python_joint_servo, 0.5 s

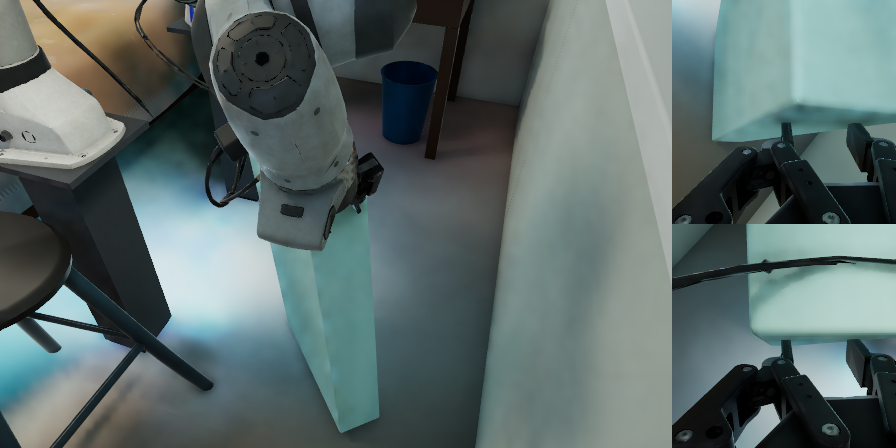R joints -138 -78 -111 -139 -125 131 -116, -340 104 562, -34 34 -88, 74 67 -4, 43. L joints 20 -45 137 -105 64 106 -14, -581 370 596, 2 -55 -84, -66 -64 40, 44. Camera -727 825 1011, 23 -70 -67, -95 -32 1
right.servo_j([-2.415, -1.367, -1.934, -2.430, -2.179, 2.282, -2.020])
right.gripper.move(0.043)
left.servo_j([0.347, -0.782, 2.391, -1.838, 1.121, 1.854, -0.253])
left.gripper.move(0.044)

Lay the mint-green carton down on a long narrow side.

right.servo_j([-2.383, -1.372, -1.921, -2.450, -2.261, 2.201, -1.832])
right.gripper.move(0.044)
left.servo_j([0.347, -0.733, 2.367, -1.951, 1.144, 1.860, -0.252])
